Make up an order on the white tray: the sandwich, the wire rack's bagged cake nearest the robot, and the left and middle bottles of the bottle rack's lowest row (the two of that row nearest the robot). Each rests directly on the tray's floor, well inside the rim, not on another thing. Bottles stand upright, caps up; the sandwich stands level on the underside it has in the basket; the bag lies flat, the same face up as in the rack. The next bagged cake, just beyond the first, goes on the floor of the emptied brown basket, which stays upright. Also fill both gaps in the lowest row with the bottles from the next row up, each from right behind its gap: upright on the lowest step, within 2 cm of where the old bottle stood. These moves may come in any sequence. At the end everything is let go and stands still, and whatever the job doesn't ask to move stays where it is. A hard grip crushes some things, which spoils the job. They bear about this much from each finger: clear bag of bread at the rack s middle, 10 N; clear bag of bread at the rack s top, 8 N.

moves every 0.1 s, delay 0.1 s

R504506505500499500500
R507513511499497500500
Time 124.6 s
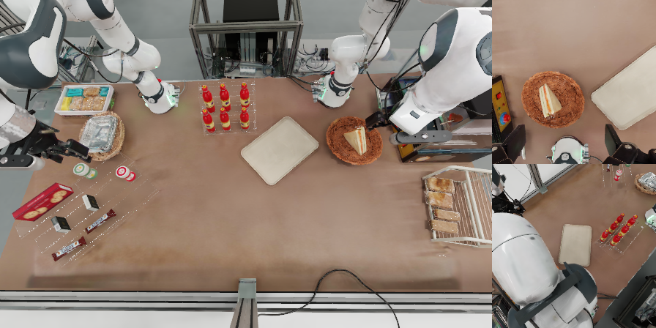C568 R606651338509598519400508504088e620599440

R515527523498494500500
R522539534497492501500
R529550549495489501500
R533556560494487502500
R535561567493485502500
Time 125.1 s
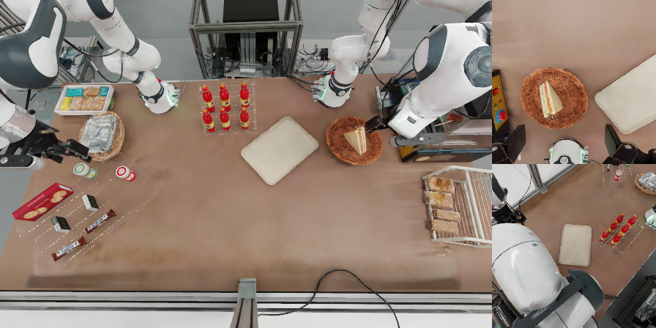C568 R614665345508598520400509496088e621598450

R535563570493485502500
R533564570493485503500
R532564567493485503500
R531564564493485503500
R530564561492485502500
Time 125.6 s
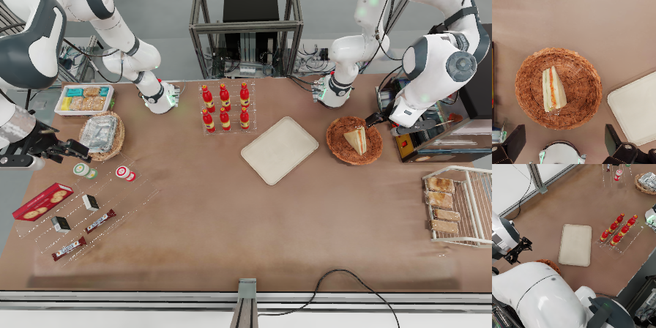C568 R628689367503598517403507479088e621597472

R525560553493485502500
R520556546493486502500
R516553537493487502500
R513553530493488502500
R509550521494489502500
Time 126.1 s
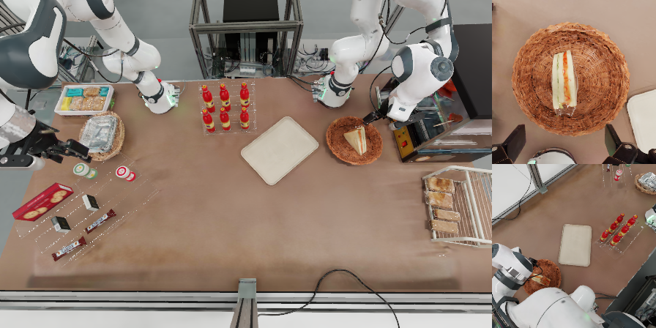C568 R638712383499599513407504463088e620600484

R505548516495490502500
R502537509496492501500
R500529504497493501500
R499518500498495501500
R499510497498496501500
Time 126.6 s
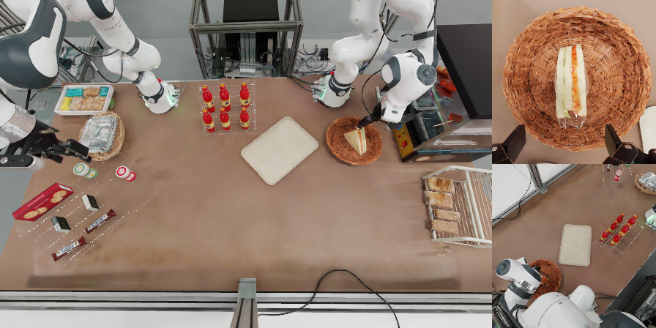C568 R639726388497600509410502456087e619600484

R500505496498497501500
R500502497498498501500
R500501497
R500501498
R500501498
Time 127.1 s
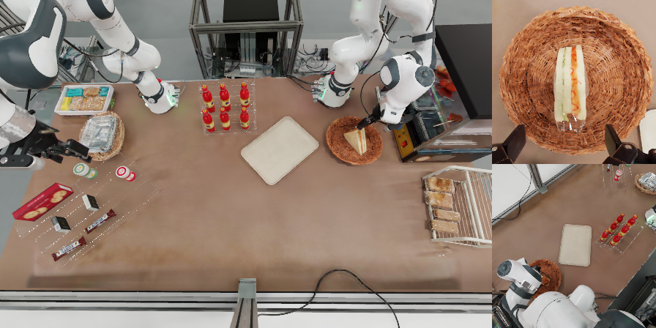C568 R639727387497600508411501455087e619600483

hold
hold
hold
R499508500
R498516500
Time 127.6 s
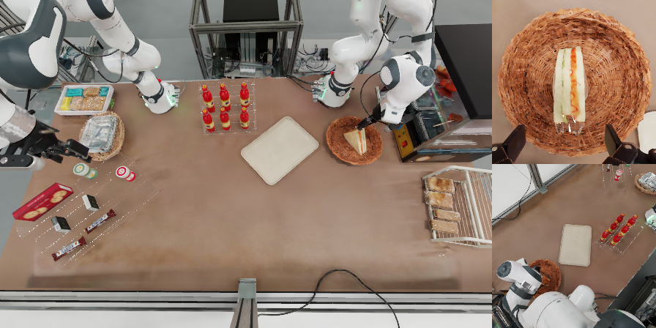C568 R639727387496600507411500454087e620599482

R497529500
R497539500
R497543500
R497543499
R496535499
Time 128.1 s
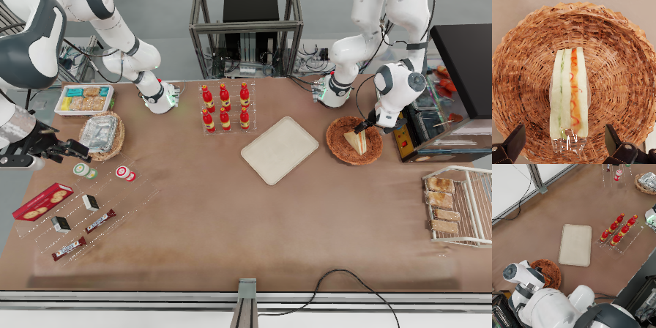C568 R640739388496600506412500452087e621598474

R496528498
R496520498
R495515497
R495509497
R495504497
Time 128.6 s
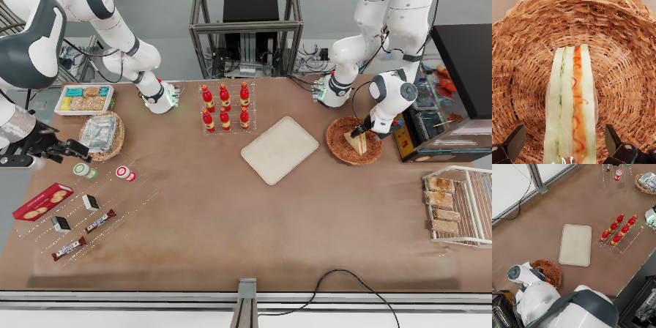C568 R640748388496600507412500452087e624596462

R495501497
R495500497
R495499496
R495499496
R495499497500502500460
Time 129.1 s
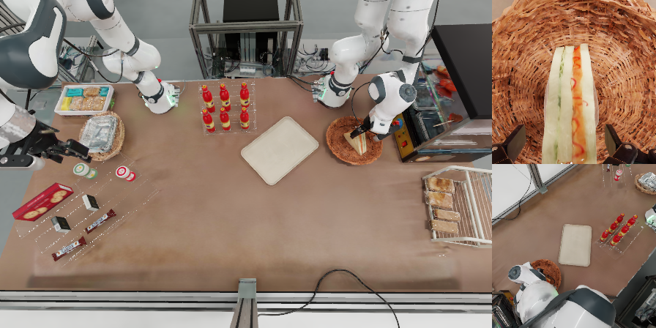C568 R639748388496600508412500453087e624596461

R497499497500501500460
R499499498500501500460
R500499498500500500460
R500500499500500500460
R500500499501500500460
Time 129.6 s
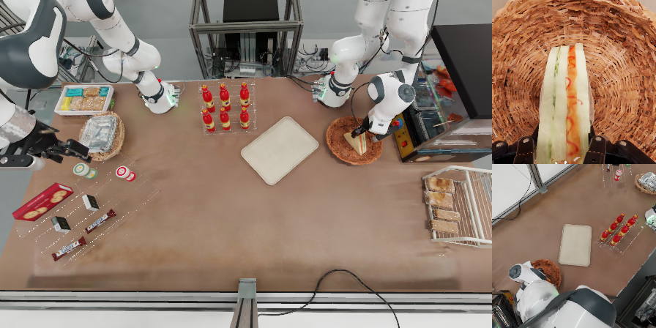C568 R639748387496600507411500454042e624596461

R500500500501500500460
R500501500501500500460
R500501501501500500460
hold
hold
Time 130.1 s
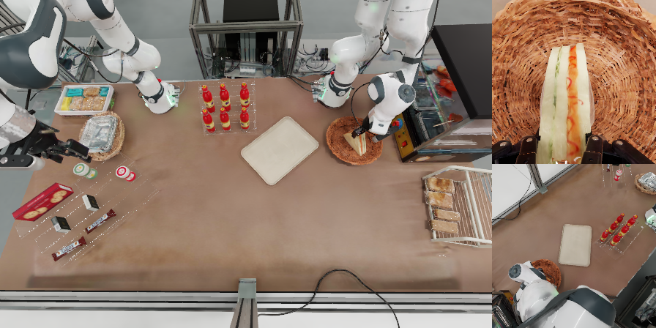C568 R639748387496600507411500454042e624596461

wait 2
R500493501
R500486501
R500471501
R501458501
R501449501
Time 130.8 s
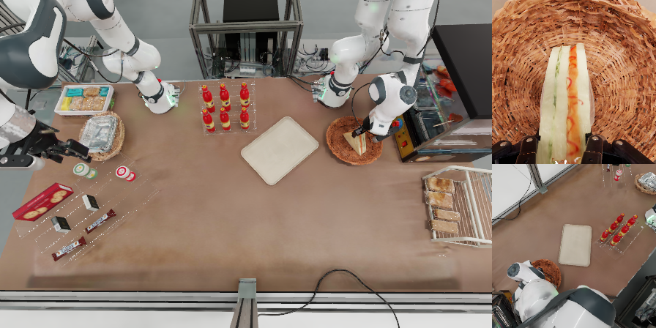C568 R638745387495599511411501454042e623597464

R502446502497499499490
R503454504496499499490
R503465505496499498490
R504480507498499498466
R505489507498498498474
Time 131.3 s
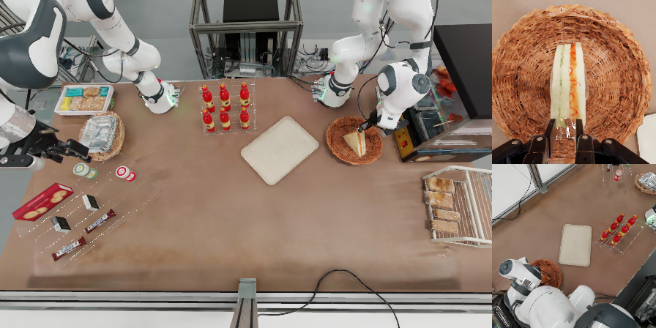C568 R637731385495599509411499455009e621598476

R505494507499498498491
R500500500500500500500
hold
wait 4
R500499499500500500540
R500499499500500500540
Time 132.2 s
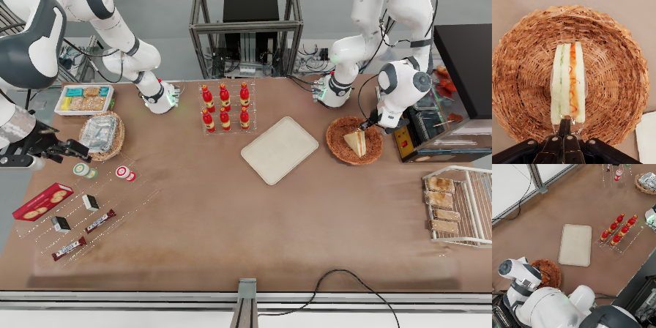C568 R637730386495599509411499455000e621598477

R500499499500500500540
R500499500500500500540
R500499500500500500540
R500499501500500500540
R500499501500500500537
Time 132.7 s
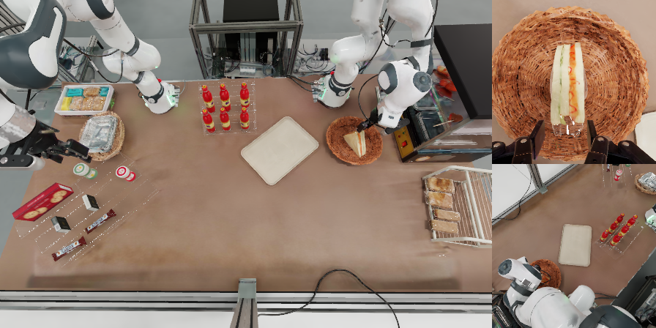C568 R637730385495599509411499455064e621598477

R500499501500500500523
R500506499500500499510
R500513498499501499500
R501524497
R501534496
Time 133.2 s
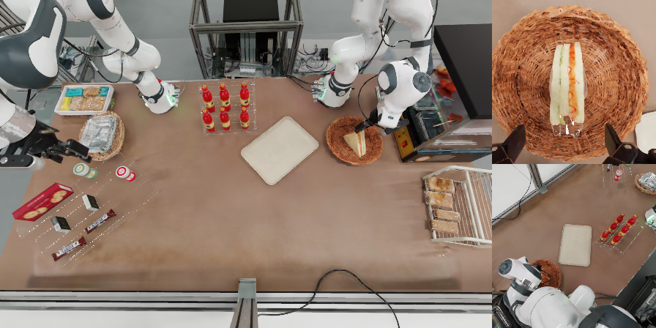C568 R637731385495599509410499455087e621598475

R501540498
R501542500
R500536500
R500530500
R500523500
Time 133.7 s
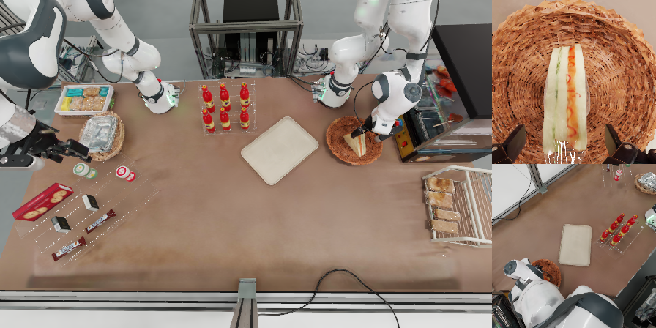C568 R637743384496599510410500456087e623596464

R500518500
R500512500
R500507500
R500504500
R500503500497501499500
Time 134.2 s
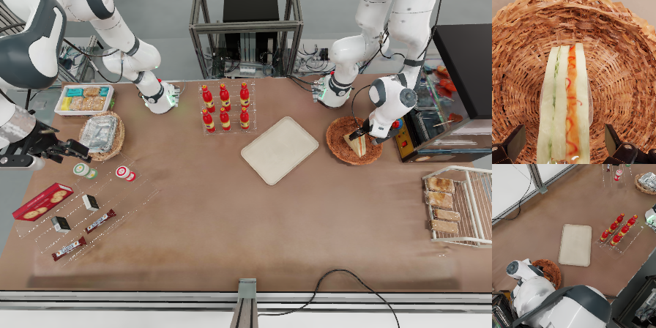C568 R637747384496599510410501456087e624596458

R500503500497501499500
R499503500
R499503502498501500460
R499502503499501500460
R499501503499500500460
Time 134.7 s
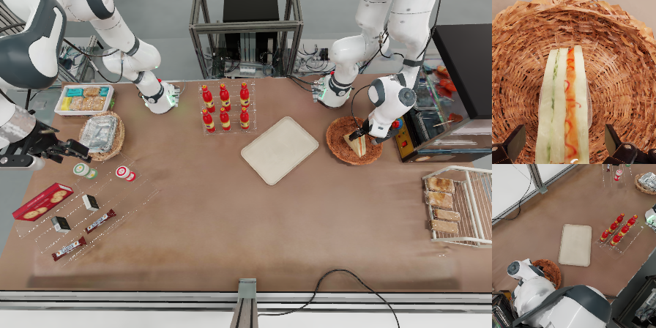C568 R637748384496600508410500456071e624596458

R500500501499500500460
R500499500500500500460
R500499500500500500460
R500499500500500500460
R500499500500500500460
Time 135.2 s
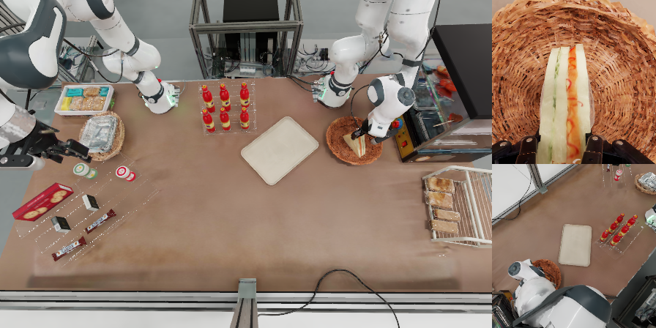C568 R637748384496600508410500456042e624596458

R500499500500500500460
R500499500
R500499500
R500499500
R500499500
R500492501
R500485501
R500470501
R500457501
R501450500
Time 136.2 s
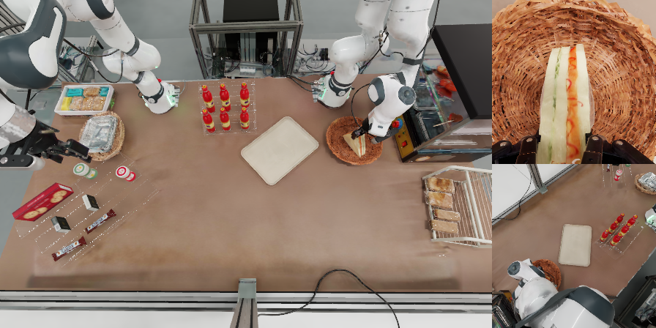C568 R637744384496600508410500457042e623597463

R502448499
R503457500
R504467501
R505480501
R505488501
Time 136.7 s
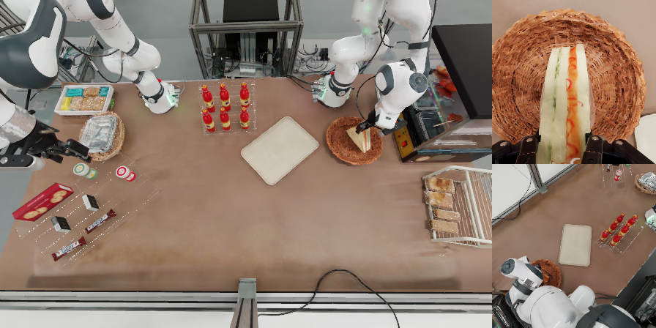C568 R636731384495600506409498458042e621598477

R506493501
R506495501502498499490
R506495501502498499490
R506495501502498499490
R505495500
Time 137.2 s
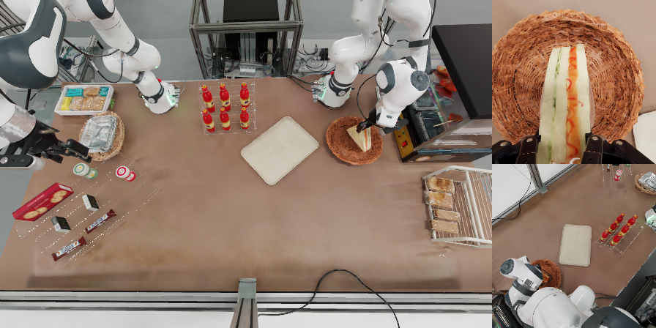C568 R636730384495600507410498457042e621598478

R504496499
R503498499
R502499500
R502501501
R502501501
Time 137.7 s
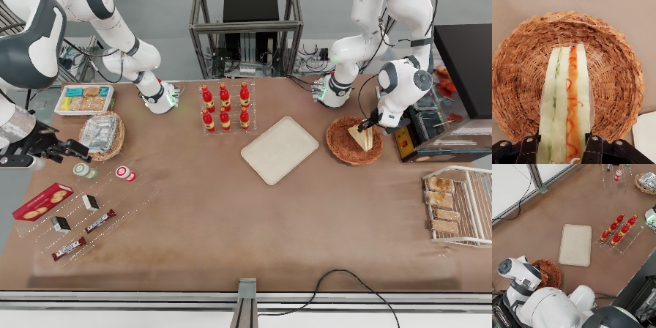C568 R637729384495600507410499456042e620598478

R502501501
hold
hold
R491501502
R481501503500499500490
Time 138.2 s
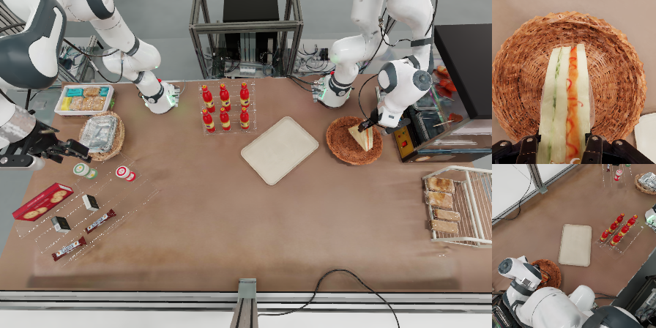C568 R637729384496600508410500456042e620598479

R459501507500497500490
R439501510500495501490
R418500515499494502490
R407500518498493502490
R403499521498492502490
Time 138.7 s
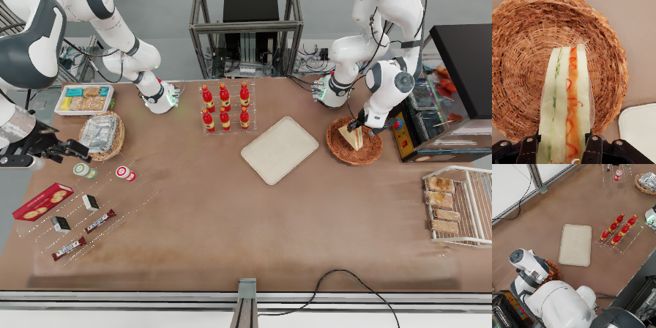C568 R618729386498600510413503451042e619599481

R403499522498492502490
R405499522498492503490
R406500521498491503490
R411501517498492504490
R415502512498492504490
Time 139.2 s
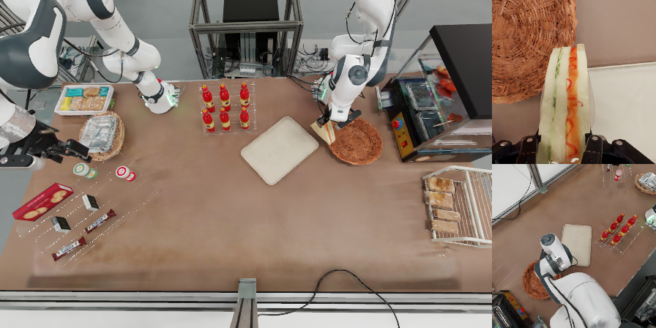C568 R584729395500600508418504442042e619600485

R427510507500493505490
R436519505501494505490
R451533502502496505490
R462544502503496505490
R473551501504497505490
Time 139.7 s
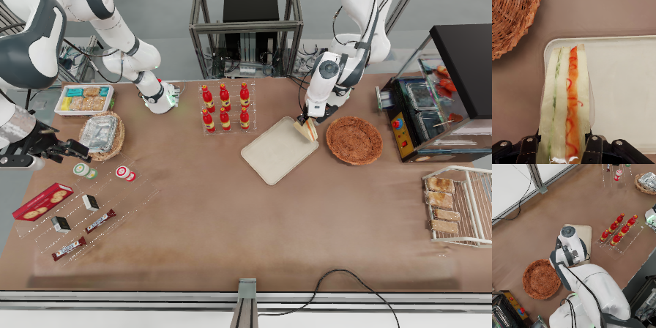C568 R566734398500600504421502438042e616599478

R480554501504497505490
R486547500503498505490
R490539499502498504490
R494530498501498503490
R495524497
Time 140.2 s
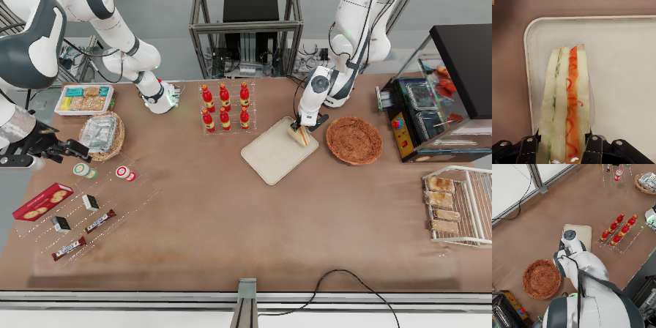C568 R562748399496600507422502437042e611597460

R496516497
R497510497
R497506497
R497504496
R497504496
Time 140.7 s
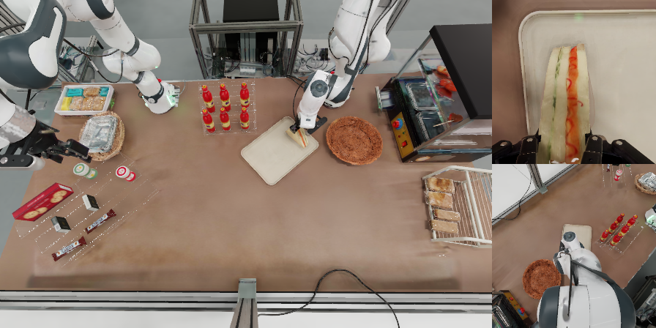C568 R562751399496600508422502437042e610598455

R497504496
R498504497500500501531
R499504499500500501531
R499503500501500500531
R499502500500500500525
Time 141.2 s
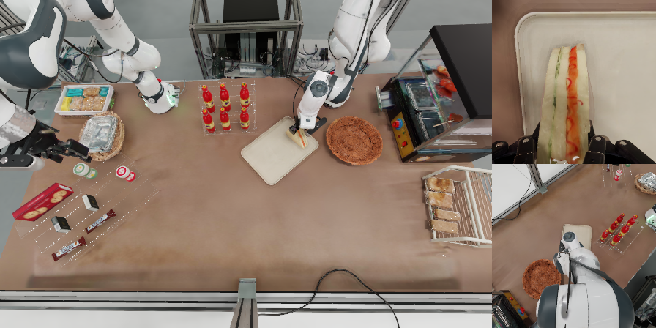C568 R561752398495600507423500436060e610598454

R499500500500500500512
hold
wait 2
R500490500
R501480500
R502459500
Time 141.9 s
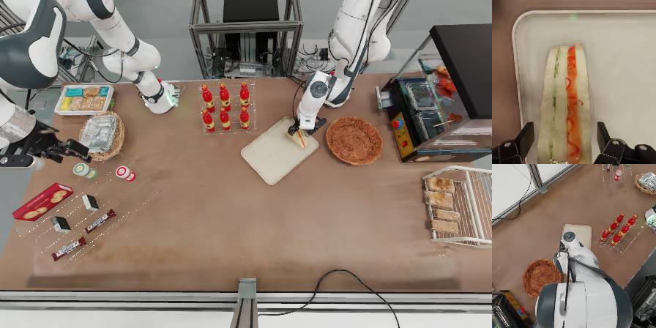C568 R560752398495600507423500437073e611598456

R504440501500501499500
R517433493499507499500
R528434487497515498500
R547453476496525497500
R562471468497533495500
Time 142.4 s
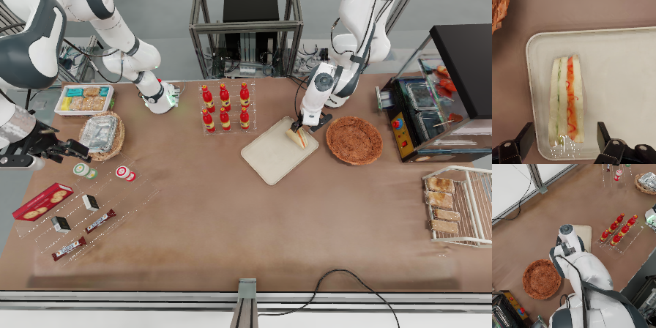C568 R566734392499600506416502445073e614597468

R572487461499538493500
R577496458501541492500
R576499457503542491500
R572500455504542491500
R568500453506542491500
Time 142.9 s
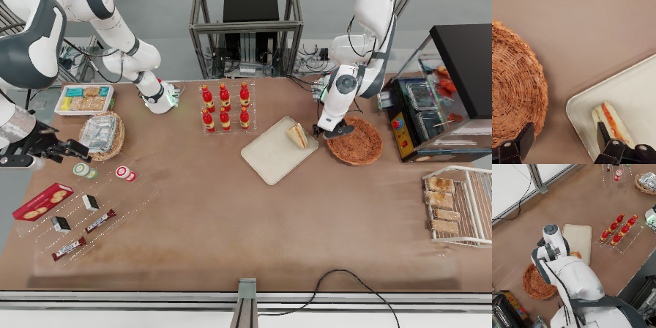C568 R595730375513599500401513491073e616597468

R566501450507542491500
R566502448508542491500
R567502447509542491500
R568503447510541491500
R568502446511541490500
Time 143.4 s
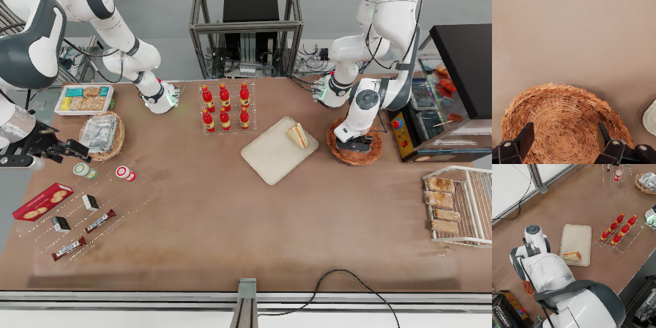C568 R623730356527596497413526543073e619597454

R569502446512541490500
R569502445512541490500
R569502445513540489500
R570502445514540488500
R570502444516539488500
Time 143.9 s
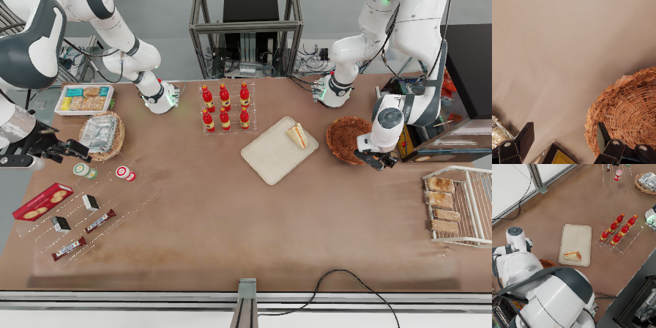C568 R650729337540592493450528582073e625600438

R570502443517539488500
R570502444517537488500
R570503446517535488500
R565505453515529489500
R560506459513524491500
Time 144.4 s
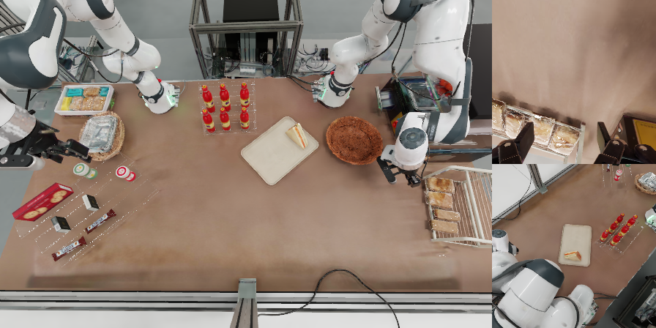C568 R677730319550586491495514599073e633606423

R555508465510519493500
R553508469509517494500
R554509473507514495500
R555510475506511496500
R555512478505508497500
